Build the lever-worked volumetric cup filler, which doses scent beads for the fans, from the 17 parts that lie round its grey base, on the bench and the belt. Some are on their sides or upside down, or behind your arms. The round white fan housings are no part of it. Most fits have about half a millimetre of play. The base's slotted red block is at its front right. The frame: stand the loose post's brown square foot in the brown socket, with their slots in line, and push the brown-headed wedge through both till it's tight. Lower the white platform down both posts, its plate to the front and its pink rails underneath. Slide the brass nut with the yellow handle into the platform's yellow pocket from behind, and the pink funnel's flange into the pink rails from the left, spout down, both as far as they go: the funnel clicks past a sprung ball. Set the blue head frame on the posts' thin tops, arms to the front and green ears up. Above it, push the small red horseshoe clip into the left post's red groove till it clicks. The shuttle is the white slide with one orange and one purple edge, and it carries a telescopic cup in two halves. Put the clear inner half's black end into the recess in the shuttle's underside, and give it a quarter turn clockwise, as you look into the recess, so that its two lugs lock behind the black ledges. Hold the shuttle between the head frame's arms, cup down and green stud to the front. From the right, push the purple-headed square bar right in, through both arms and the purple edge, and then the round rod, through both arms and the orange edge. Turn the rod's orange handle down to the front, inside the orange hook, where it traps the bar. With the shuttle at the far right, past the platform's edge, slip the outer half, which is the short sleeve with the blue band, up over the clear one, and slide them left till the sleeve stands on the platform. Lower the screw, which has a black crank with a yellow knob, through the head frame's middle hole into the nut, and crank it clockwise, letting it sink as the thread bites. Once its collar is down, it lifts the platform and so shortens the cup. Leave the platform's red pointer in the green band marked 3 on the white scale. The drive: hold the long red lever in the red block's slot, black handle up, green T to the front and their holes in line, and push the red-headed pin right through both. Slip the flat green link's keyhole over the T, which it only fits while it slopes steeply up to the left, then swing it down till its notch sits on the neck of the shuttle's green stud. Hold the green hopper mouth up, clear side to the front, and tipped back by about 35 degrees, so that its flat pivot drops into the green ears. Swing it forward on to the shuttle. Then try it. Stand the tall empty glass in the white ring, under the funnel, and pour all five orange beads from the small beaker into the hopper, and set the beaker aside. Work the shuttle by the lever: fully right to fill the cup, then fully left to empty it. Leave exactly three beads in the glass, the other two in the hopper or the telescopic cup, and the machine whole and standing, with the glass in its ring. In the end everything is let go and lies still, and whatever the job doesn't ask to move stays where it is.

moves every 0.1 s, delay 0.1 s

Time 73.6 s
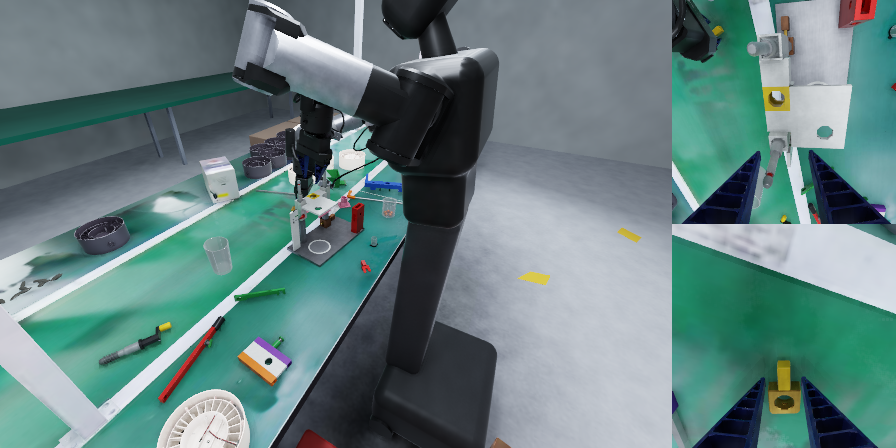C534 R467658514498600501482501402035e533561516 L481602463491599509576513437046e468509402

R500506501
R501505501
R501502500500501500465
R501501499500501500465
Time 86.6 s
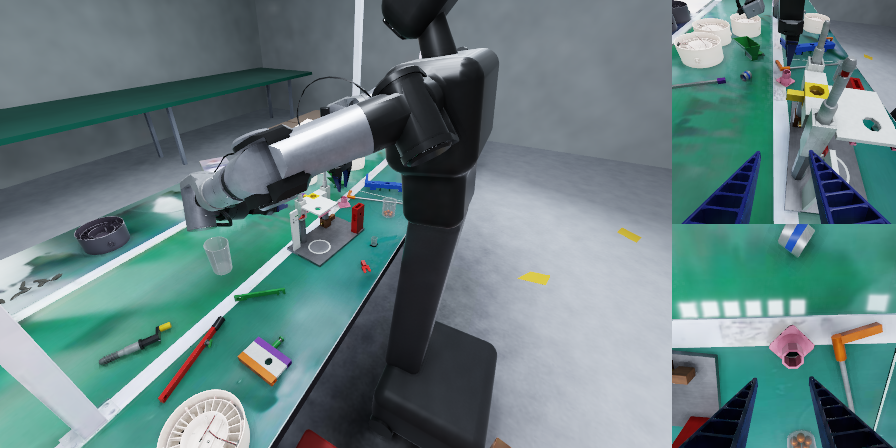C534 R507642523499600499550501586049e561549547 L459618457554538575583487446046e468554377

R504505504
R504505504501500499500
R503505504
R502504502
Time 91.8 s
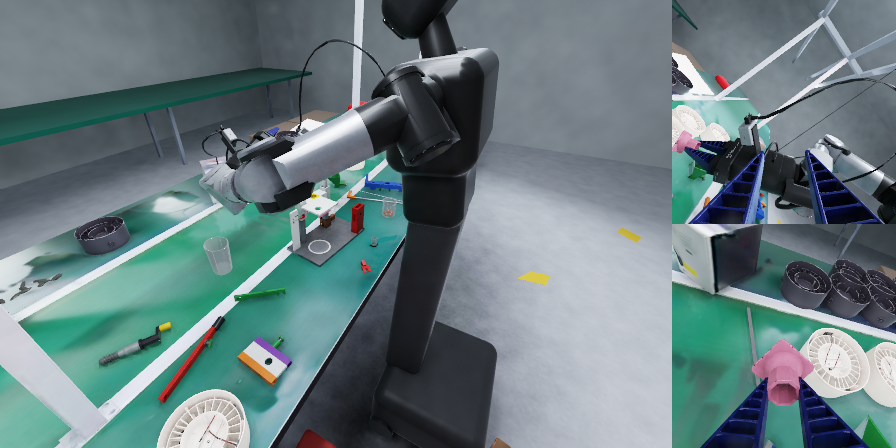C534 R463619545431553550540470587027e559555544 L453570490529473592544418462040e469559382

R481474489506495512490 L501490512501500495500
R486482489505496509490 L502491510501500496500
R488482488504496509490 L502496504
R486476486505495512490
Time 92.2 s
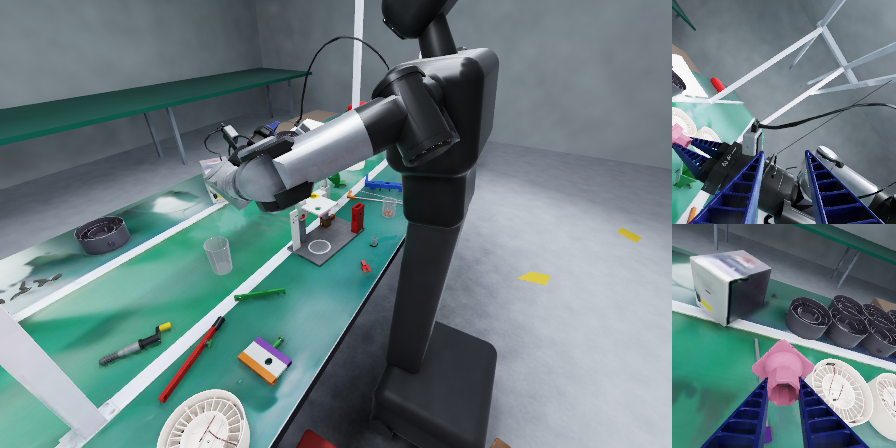C534 R457610541421538549539469587027e558557543 L453567494527470592539416461040e469559383

R488480486504495510490
R490481485504495509490
R488474482505494512490
R491480483504495509490e501509496
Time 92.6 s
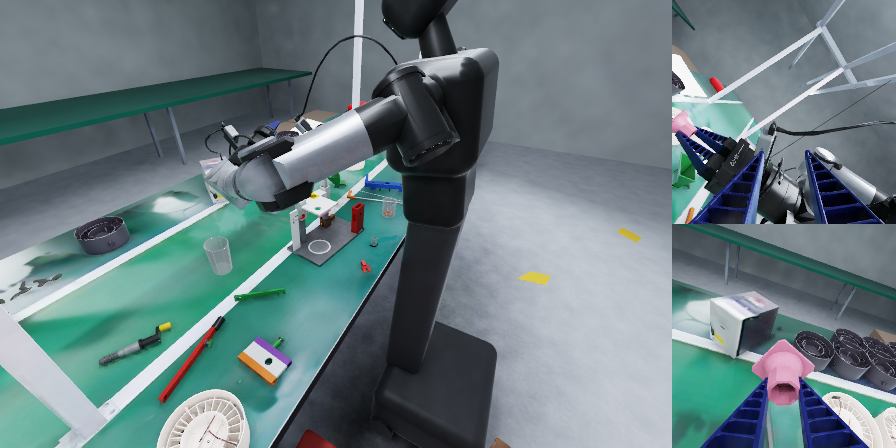C534 R452600536413521545538469587027e558558542 L454567494527470591539416461040e469559383

R494481483504496509490e502510495
R493474479504495512490
R494479481503495510490
R497480481503495510490
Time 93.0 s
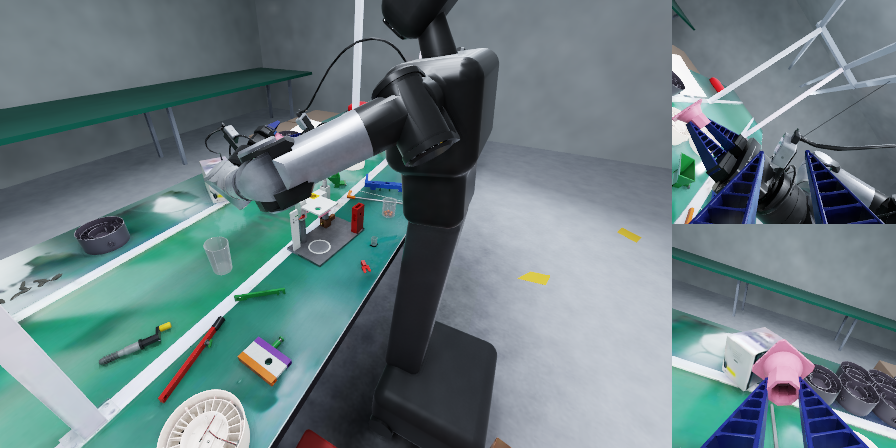C534 R448591529408504539536469588027e558562540 L454567494527470591539416461040e469559383

R497476477504494512490
R498480480503495509490
R500481480503495509490
R502476475504493512490
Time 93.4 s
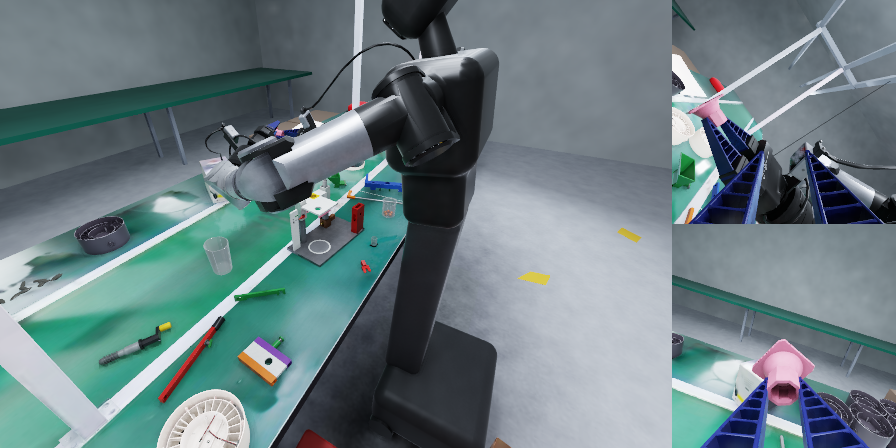C534 R447580519406486531534470589027e557564539 L454567494527470592539416461040e469559383

R502482478503494510490
R504483479503495509490e501509494
R505481476503495510490e500510494
R505484479502495510490
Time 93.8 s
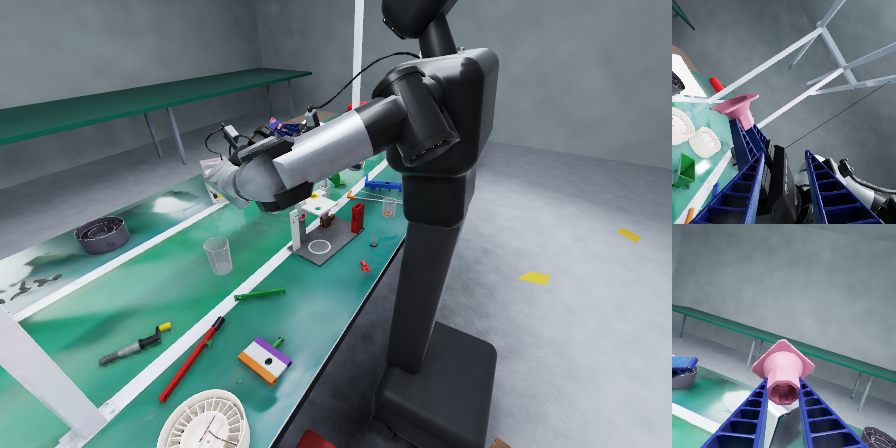C534 R449573511407472522531470590027e557566537 L454567494527470592539416461040e469559383

R502492489502497506490
R502495491502498504490
R504491488501497505490
R504492488501497505490
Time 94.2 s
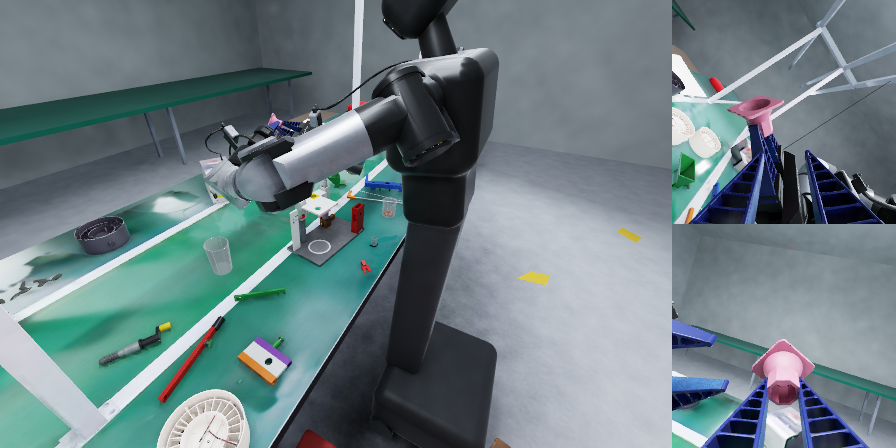C534 R450568505409463517529470591027e556567536 L454567494527470592539416461040e469559383

R503494490501498504490
R502495492501498503490
R502495494501499503490
R502496495501499502490
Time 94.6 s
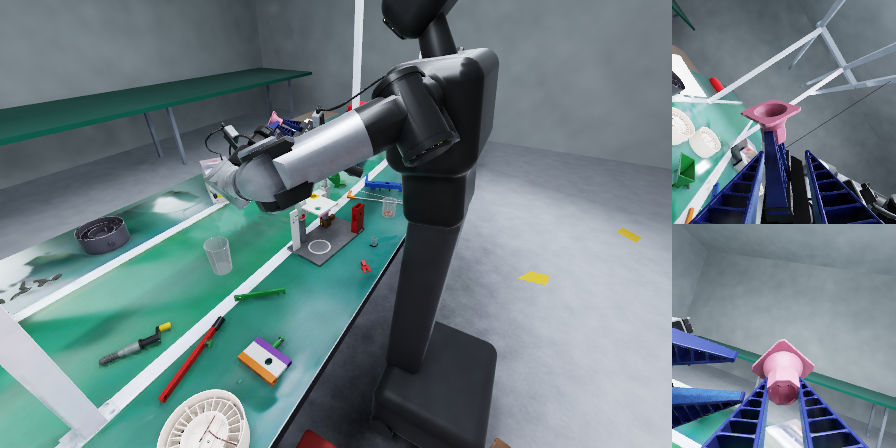C534 R451566501410458514528470591027e556568535 L454567494527470592539416461040e469559383

R501496494500498502490
R502495493500498503490
R502495494501499503490
R501497496
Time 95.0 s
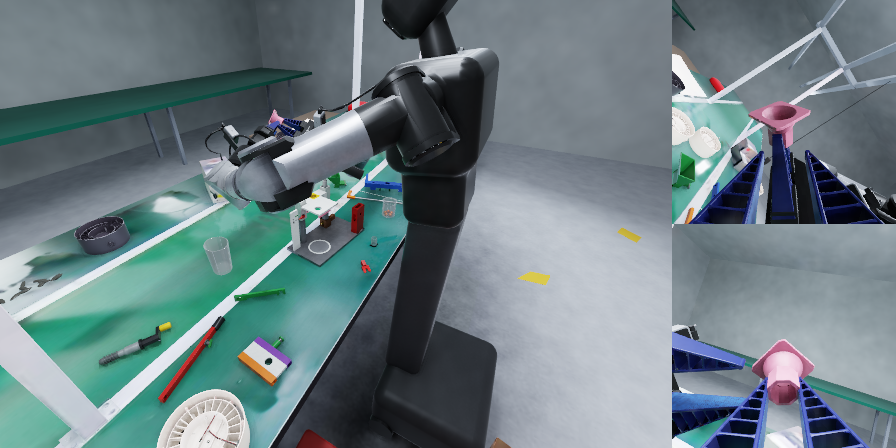C534 R452565499412454511527470592027e555568534 L454567494527470592539416461040e469559383

R500498499
R500498499
R500498499
R500498499
R500498499
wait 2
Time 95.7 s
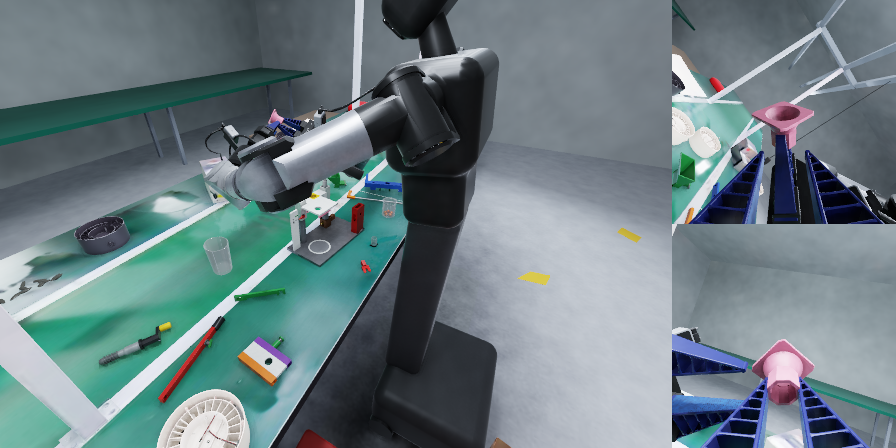C534 R452564499412454511527470592027e555568534 L454567494527470592539416461040e469559383

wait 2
L501498507
L502496513
L504495513
L503496510
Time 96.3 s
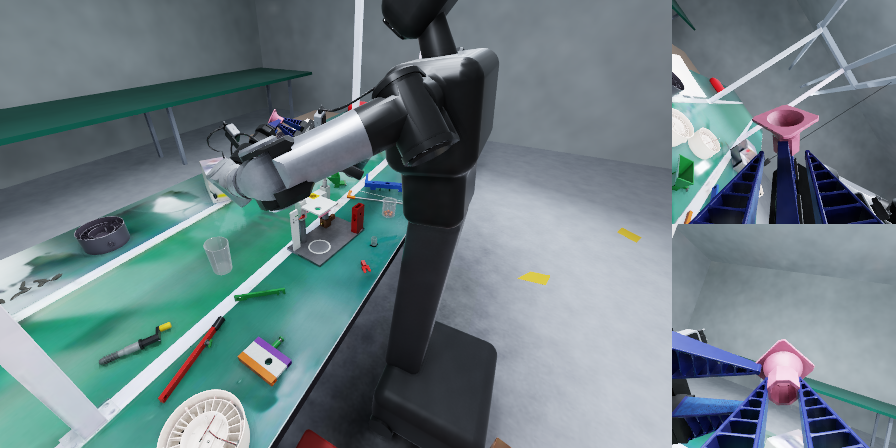C534 R452564499412454511527470592027e555568534 L454567497527470592538416462040e469559385

L503496509
L503496508
L503496507
L503496507
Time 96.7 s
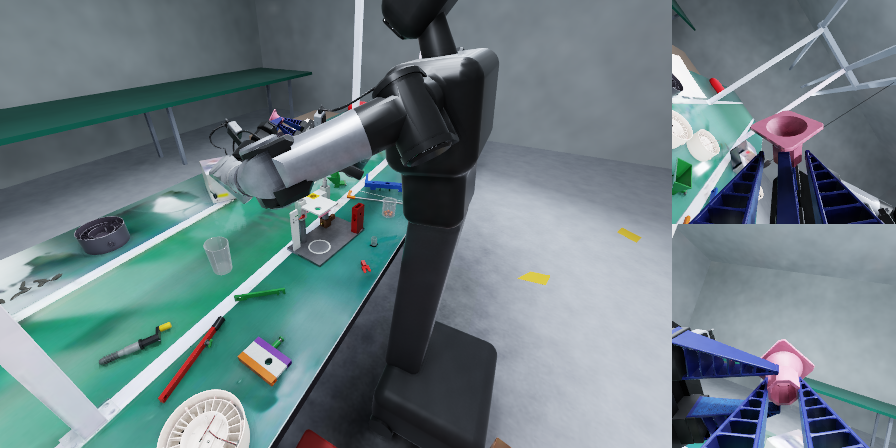C534 R452564499412454511527470592027e555568534 L455566500527470592538416462040e469559387

L503496507
L502497506
L501498503501500501461
L500499501501499501461
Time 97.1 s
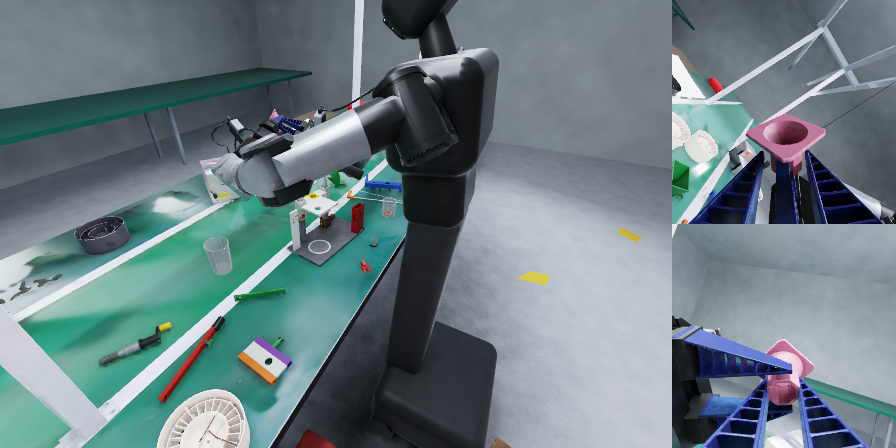C534 R452564499412454511527470592027e555568534 L456565502527470591538416461033e469559388

L500500501500499501476
L500500501500500500476
L500500501500500500476
hold
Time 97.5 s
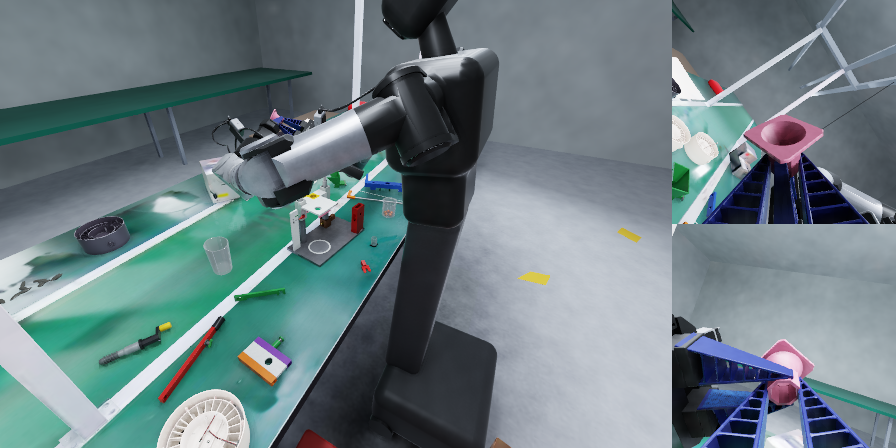C534 R452564499412454511527470592027e555568534 L456564502527470591539417461026e469559388

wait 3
R500500499500500500515
R500500499500500500515
R500500500500500500512
hold
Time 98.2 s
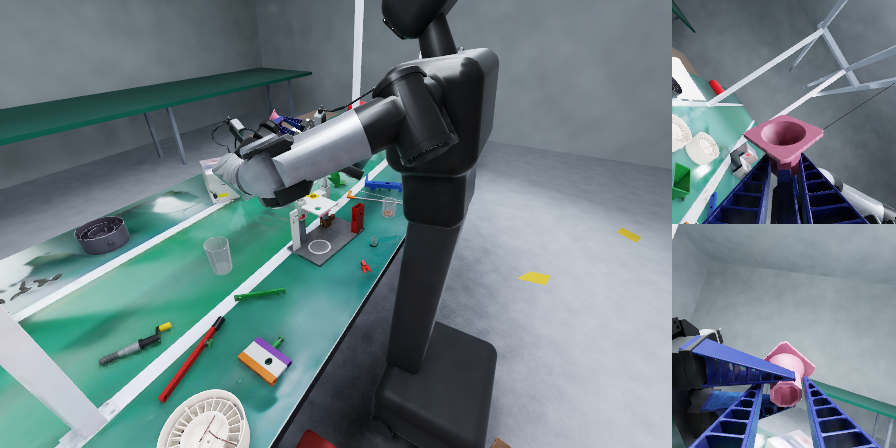C534 R452564498412454511527470592039e555569534 L456565502526470592539417461026e469560388

hold
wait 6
R510506499
R520511498
R519512500499501498500
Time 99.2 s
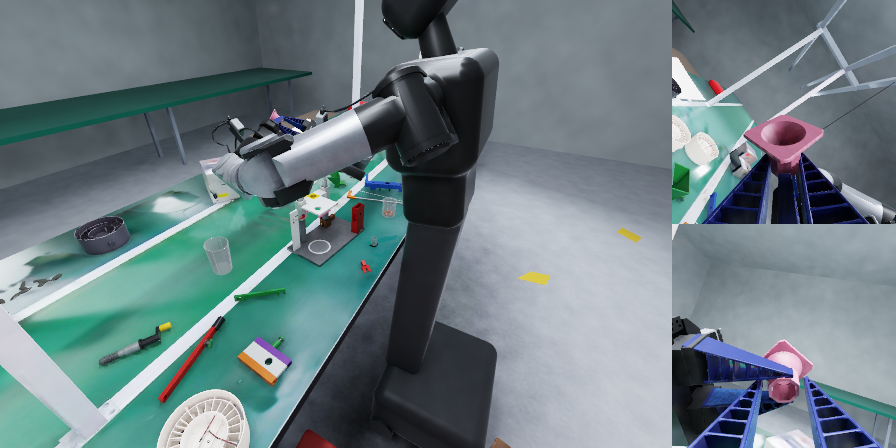C534 R456566498412453511528470591040e556569535 L456564502526470592539417461026e469559387

R515508503498502497500
R509504507497503496500 L503496486500495505490
R504502510497505494500 L507493472501491511490
R502499508497504496500 L508494475501493507490
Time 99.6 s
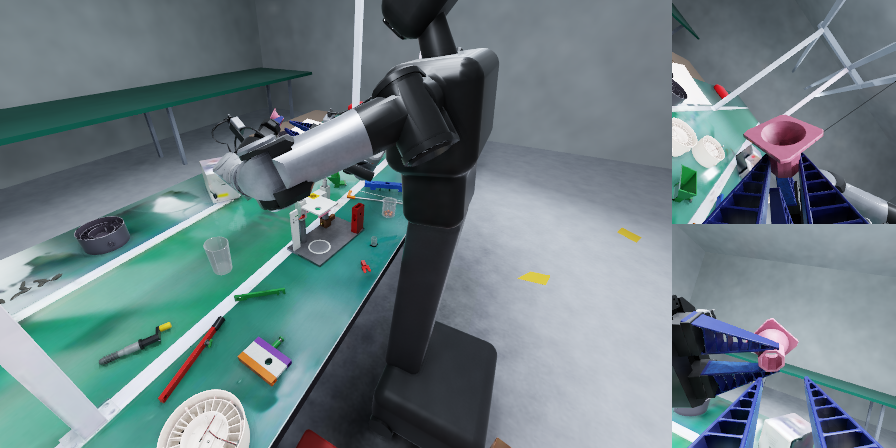C534 R460568501410460517530471591040e560570536 L456563497522471593550421464026e470558379

R498497511496504495500 L510499476501493507490
R494498517495507492500 L509503469501490511490
R495495512496505495500 L506504477500493507490
R494497510495505494500 L507508479499494507490
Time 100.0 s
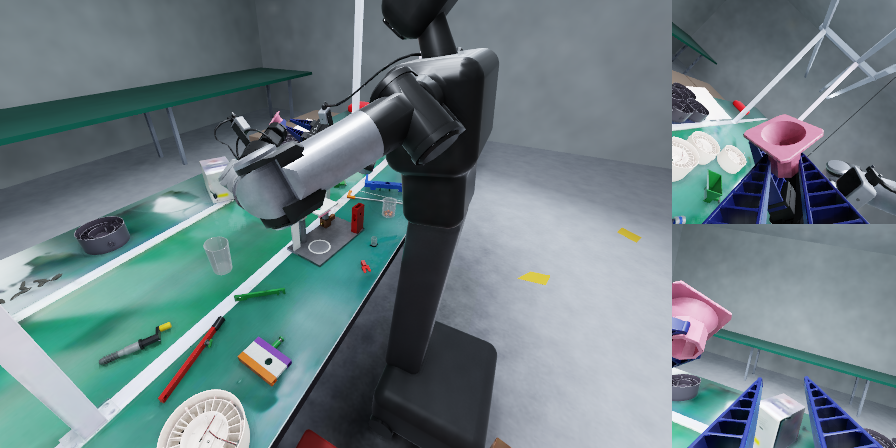C534 R459568506409468526534473590040e560569537 L459563487516472595562428468026e473557365

R492501515494507491500 L507512472499491511490
R493497511495505494500 L506513476499493508490
R495501509495504493500 L506515478498494507490
R495505510493505491500 L506519475497493510490
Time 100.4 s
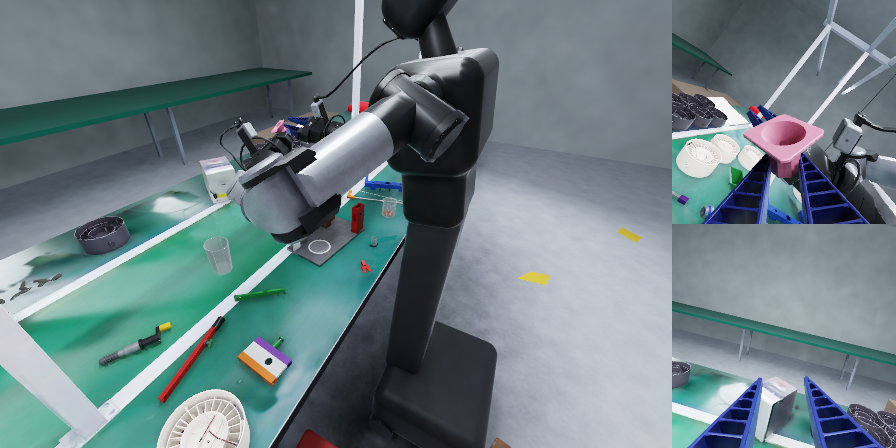C534 R456569512408482535539476589040e558568537 L462568478510475596574438476026e479557354

R495502508494505493500 L506520477498493508490
R496505505494504492500 L506521478498494508490
R496509504493503491500 L506525476497493510490
R497507504494503492500e496504495 L506524476496494510490
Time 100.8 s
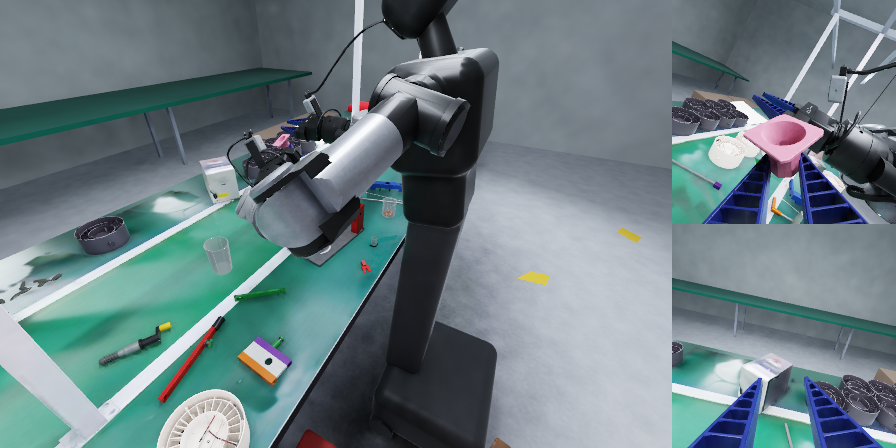C534 R454573516409498542542478588040e556567536 L465576468504479598585449486026e485557346

R498508502494503491500e497506494 L506525477496495508490
R500512501493503491500 L506527478496495509490
R500510500493503491500 L506530478496494509490
R499506499496501495500 L503518486498496505490
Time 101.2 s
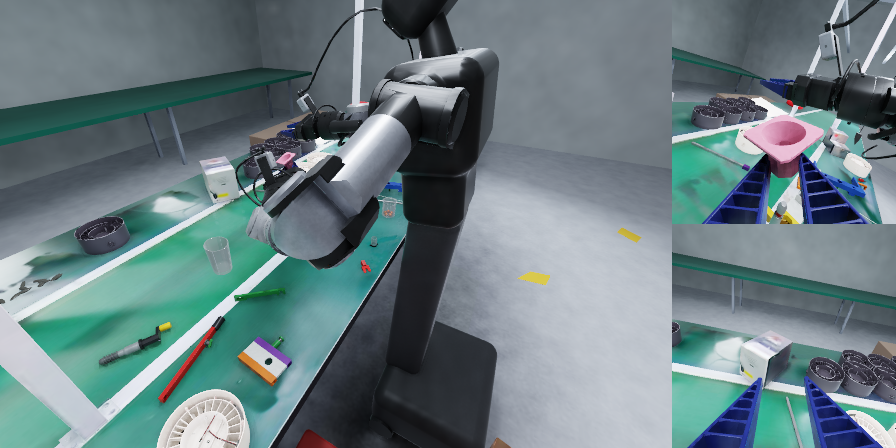C534 R454578517412515546543480588040e554568534 L467587459499484599592462495026e492557341

R499504497496500496500 L502519487497497505490
R502512497494501492500 L503525483496497509490
R502511495493501491500 L505532479496496508490
R500505496496501495500e497506493 L503520486497497505490
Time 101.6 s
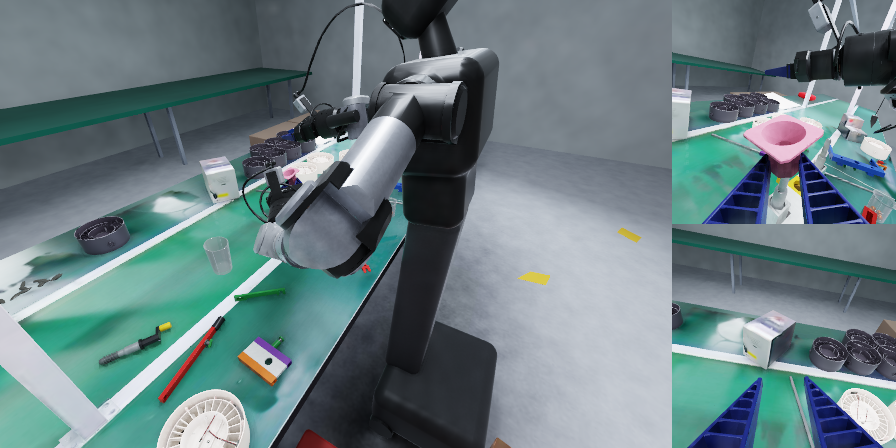C534 R455582516415528545542483589040e552567533 L469596453496488599596473501026e497559338

R501505495496500495500e498507493 L502521487497497505490
R504514492493500491500 L503528485496497507490
R504513491492500491500 L504535482495496507490
R501506494495500495500 L502521488497498504490
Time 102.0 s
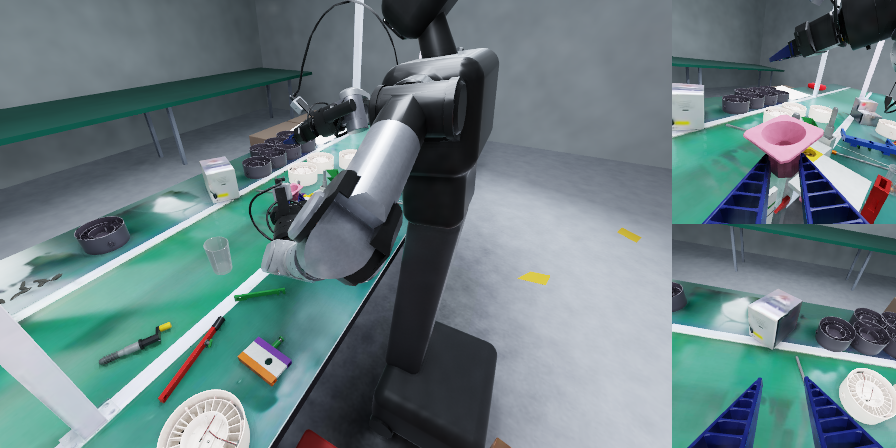C534 R456586513419541542540486591040e550569531 L470606447492492599598483506026e501562337

R503507492495500495500 L503522490497498504490
R506513486493498491500 L505529488496498507490
R505511486493498491500 L505530487496498505490
R506511483491498490500 L505528491497498504490
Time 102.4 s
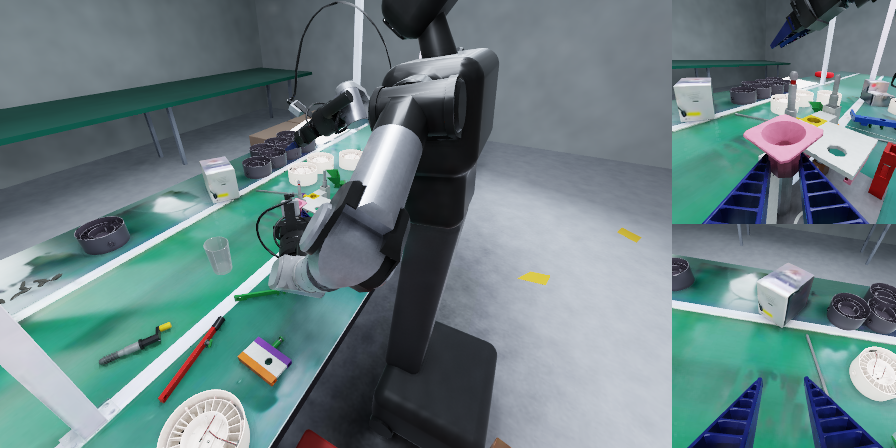C534 R458591508424553536537490592040e549569529 L472616443490495599599492509026e505567338

R509515475489496488500 L508529494497498505490
R511514472489495488500 L510524499497498504490
R512513471489495489500 L510518504497499502490
R507506482493497494500e495492503 L507510503
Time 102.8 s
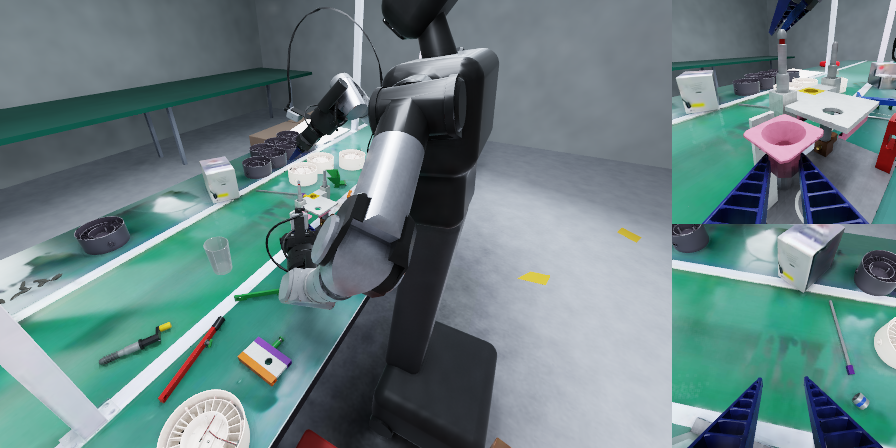C534 R463598496434572520529500596040e546569526 L476627442488499599599499512026e508572339

R508505482493496494500e496489506 L502504500e506504500
R511507475491493491500 L500502499e505503500
R507504480493496494500 L499501499
R508503479493496495500
